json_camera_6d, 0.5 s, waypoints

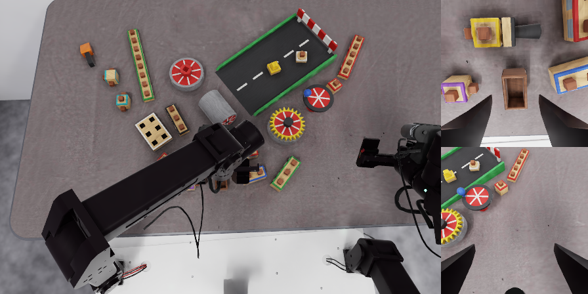R 357 -8 604, 6 -44 90, 100 8 -2, 92. L 1 74 705, 1 29 96, 100 -1 0, 54. Camera 765, 0 -30 -95
{"right": {"position": [0.357, -0.008, 0.604], "rotation": [0.061, -0.895, -0.442, 0.996, 0.080, -0.024], "gripper": 0.092}, "left": {"position": [0.001, 0.074, 0.705], "rotation": [-0.006, -0.957, 0.290, 1.000, -0.008, -0.003], "gripper": 0.054}}

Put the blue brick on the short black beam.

{"right": {"position": [0.358, -0.008, 0.604], "rotation": [0.061, -0.895, -0.442, 0.996, 0.080, -0.024], "gripper": 0.092}, "left": {"position": [0.001, 0.089, 0.745], "rotation": [-0.056, -0.955, 0.291, 0.998, -0.055, 0.012], "gripper": 0.053}}
